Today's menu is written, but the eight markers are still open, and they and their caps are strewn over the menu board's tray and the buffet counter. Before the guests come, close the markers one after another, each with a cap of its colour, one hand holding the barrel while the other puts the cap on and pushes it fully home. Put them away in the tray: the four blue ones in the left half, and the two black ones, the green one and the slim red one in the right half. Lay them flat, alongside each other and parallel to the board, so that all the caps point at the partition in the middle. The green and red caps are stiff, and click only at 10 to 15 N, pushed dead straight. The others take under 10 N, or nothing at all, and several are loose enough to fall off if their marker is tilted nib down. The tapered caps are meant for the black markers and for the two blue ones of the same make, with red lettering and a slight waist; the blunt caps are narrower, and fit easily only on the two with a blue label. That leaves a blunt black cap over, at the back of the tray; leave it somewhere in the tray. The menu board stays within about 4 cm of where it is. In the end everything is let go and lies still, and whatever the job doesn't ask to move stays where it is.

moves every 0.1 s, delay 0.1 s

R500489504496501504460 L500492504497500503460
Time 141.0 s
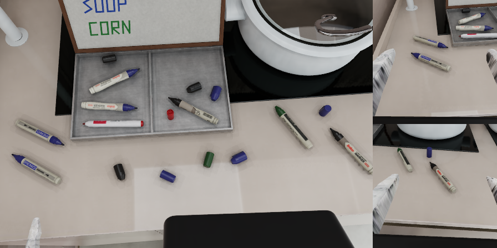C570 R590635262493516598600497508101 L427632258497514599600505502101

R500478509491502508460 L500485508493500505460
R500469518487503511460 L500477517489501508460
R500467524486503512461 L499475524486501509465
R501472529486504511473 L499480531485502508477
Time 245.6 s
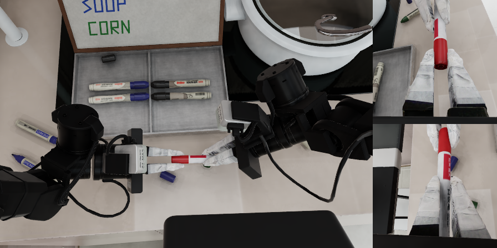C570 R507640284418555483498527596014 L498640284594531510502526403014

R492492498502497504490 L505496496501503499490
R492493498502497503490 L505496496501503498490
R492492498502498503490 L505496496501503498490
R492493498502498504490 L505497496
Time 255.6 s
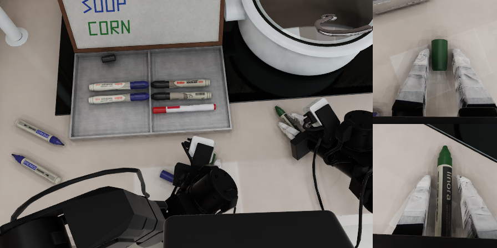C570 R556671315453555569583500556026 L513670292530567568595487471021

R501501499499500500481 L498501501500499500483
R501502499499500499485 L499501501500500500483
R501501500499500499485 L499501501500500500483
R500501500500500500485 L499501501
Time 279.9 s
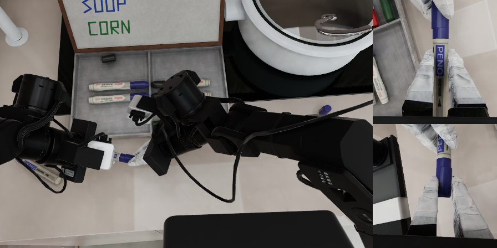C570 R472652287421559483521551584016 L464653289556582509479525405015

R494492505504501503490 L508496499500502496490
R494493506503501503490 L507496499500502497490
R494493505503501503490 L507496499500502497490
R494492505504501503490 L507496499500502497490
R494492505504501503490 L507496499500502497490
R494493505503501503490 L507496498500502497490
R494493505503501503490 L507496498500502497490
R494493505503500503490 L507496499500502497490
R494493505503501503490 L507496499500502497490
R494492505503501503490 L507496499501502497490
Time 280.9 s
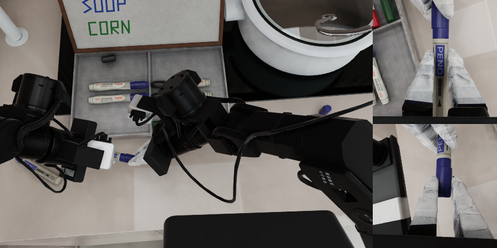C570 R473652287421559484521551584016 L464653289556582509479525405015

R494492505504501503490 L507496499501502496490
R494493505504501503490 L507497499500502497490
R494493505503500503490 L507497498500502497490
R494493505503500503490 L507496498500502497490
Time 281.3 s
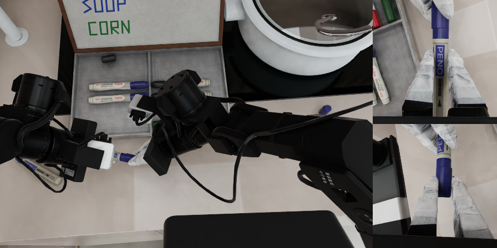C570 R473652287421559484521551584016 L464653289556582509479525406015

R497496504502501502490 L503498500501501498490
R500499503501501501490 L499500503501499500490
R500499503501501501514 L499500502
R499499502501500500513 L500499502
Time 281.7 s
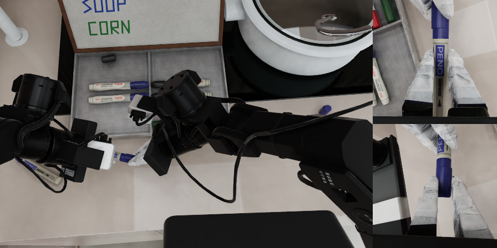C570 R473652287421559484521551584017 L464653289557582509479525406015

R499499502501500500510 L500499503
R499500501 L500498504
L500498504
L500498504
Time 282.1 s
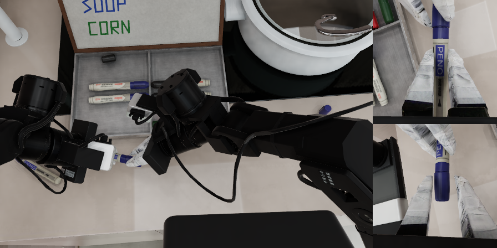C570 R472651287421559485521550584028 L465653289557582508478525406015

R510493501 L498499504
R519486503 L497499503
R530483507501499498506 L494500512498497501490
R535484508503496496506 L492501522496495502490
R533489507502496495500 L491502526496494502490
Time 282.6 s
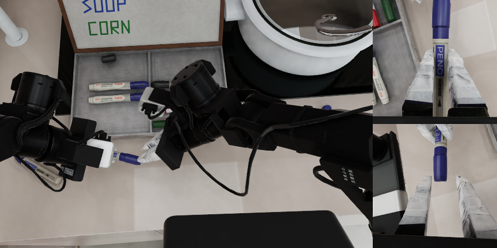C570 R480648289422561484520548586031 L464652291556582508479524405015

R529495508503495494500 L493508530494492502490
R529499509505493493500 L495512536491490503490
R528501509504493492500 L495515538491490503490
R530502510505493490500 L495516539490490502490
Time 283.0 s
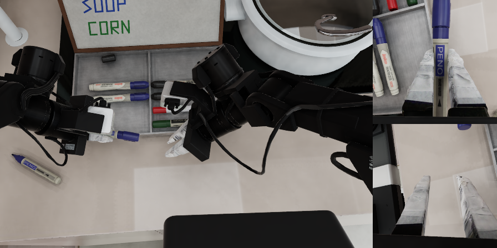C570 R492647292430569481516541590033 L462653302554584508489516402015

R532503511506492489500 L495517539489489502490
R526505509504494492500 L495515533492491502490
R527506510504494492500 L496520525493493502490
R532506509505491489500 L497523521493494502490
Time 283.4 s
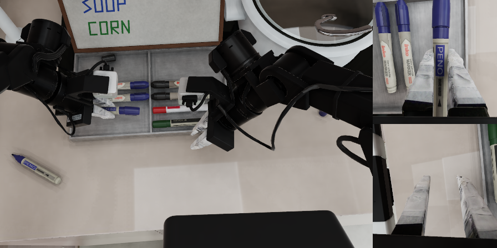C570 R504648296441579480510531595033 L461656314552585505501506400015

R527504508503494491500 L497520516495496501490
R526504509504494492500 L498522509497498501490
R532505510505492490500 L498524503
R527504508503494492500 L499519502
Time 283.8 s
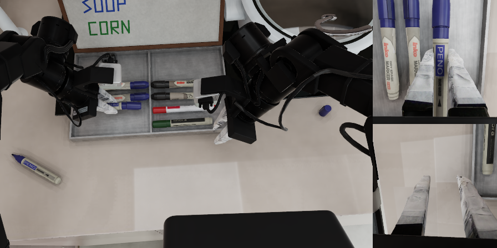C570 R517650300457588481501521598033 L461663319551586503505501400015

R524504508503495493500 L500515499
R522504507504494493500 L501511500
R521504506503495493500 L500509501
R517503505502496494500 L500508501
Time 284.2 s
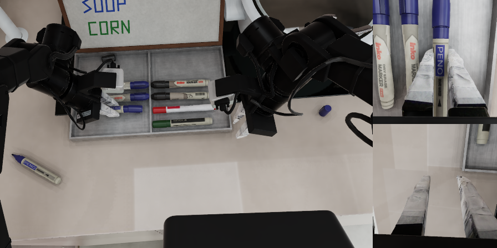C570 R525651302466592483495517599033 L461667319551586503506500400015

R512502503501498496500 L500506501
R505502502 L504504501
R502501501 L507502501
L509502501
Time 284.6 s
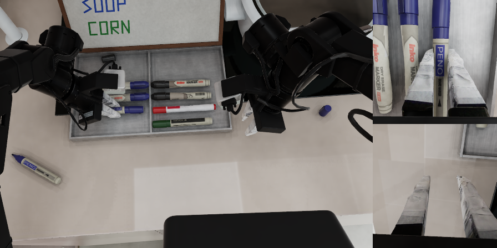C570 R529651304470594484493515599033 L462669319551586503506499400015

L507501501
L507501501
L507501501
L508501502
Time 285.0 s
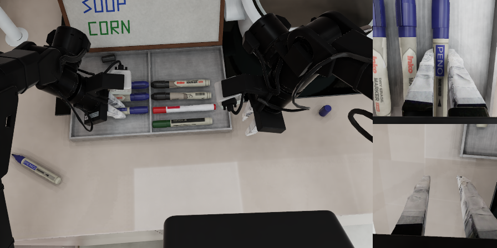C570 R529651304470594484493515599033 L465669319551586502506499400015

L505501502501500500514
L503501502501500500508
L503501501501500500505
hold
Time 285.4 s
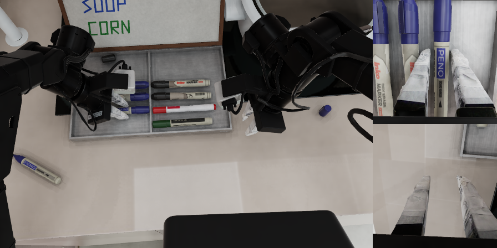C570 R529651304470594484493515599033 L466669320550586503506500400023

hold
hold
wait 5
R511502503502496497500 L500488500
R522503506504493494500 L500476500
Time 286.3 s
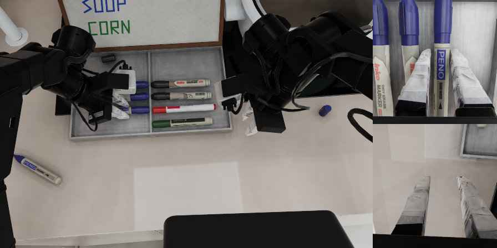C570 R530651304471594484492514599033 L466669319550586503507500400023

R530504508505493491500 L491469496501503501509
R533503508506492490500 L482467491503506503509
R524502505504494492500 L482476492502504503506
R522500504503495494500 L476487490503505505500
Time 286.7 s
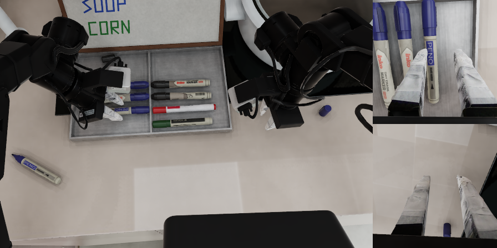C570 R542654308486598489482508598033 L463659316548588500500500400031

R523501505504493493500 L470496485503508506500
R527502506505494492500 L465500480501508507500
R526502506505494492500 L463498480501508507500
R526501507505493493500 L463496480502508507500
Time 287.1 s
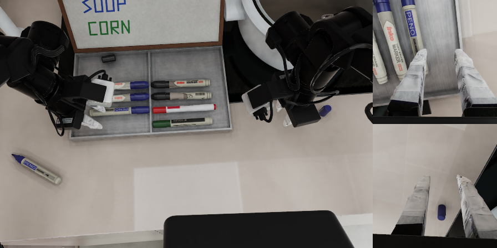C570 R550655310497600494473505596033 L453659310541591497487502401032

R526502507505493493500 L463496480502507507500
R526502507505494492500 L464496479502507507500
R526502506505494492500 L464496479502508507500
R525502506505493493500 L464496479502508507500
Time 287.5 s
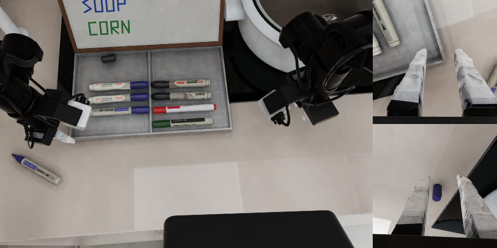C570 R561656314508600501463502593033 L440659302531595494473503404032

R526501506505493493500 L464497479502507507500
R524501505505494493500 L467498481502506507500
R520501504504496494500 L472499483502505506500
R516501503503497496500 L477498487502504505500
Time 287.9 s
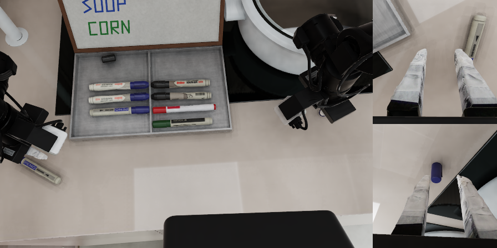C570 R570658317518598509455501589033 L429659294521597492461501408032

R509500502502498498500 L486498493502502503500
R508501502502498498500 L488500495502501502500
R508502502503497498500 L488503494501502502500
R509502502503498497500 L488504493500502502500
